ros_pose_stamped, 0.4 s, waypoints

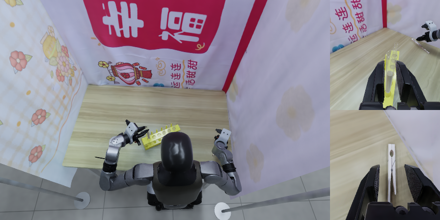R 247 -295 51, 65 -38 -66, -50 -87 1, 36. L 232 137 239, 55 -78 -30, -82 -58 2, 14. Camera -178 47 1137, 50 -1 -87, -3 -100 -1
right_pose: {position: {x: 0.2468, y: -0.2949, z: 0.0512}, orientation: {x: 0.879, y: -0.233, z: 0.400, w: 0.110}}
right_gripper: {position: 0.0364}
left_pose: {position: {x: 0.2321, y: 0.1372, z: 0.2392}, orientation: {x: 0.718, y: -0.366, z: 0.523, w: 0.278}}
left_gripper: {position: 0.0145}

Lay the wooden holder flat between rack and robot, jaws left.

right_pose: {position: {x: 0.2458, y: -0.2995, z: 0.0523}, orientation: {x: 0.877, y: -0.239, z: 0.401, w: 0.112}}
right_gripper: {position: 0.0371}
left_gripper: {position: 0.0000}
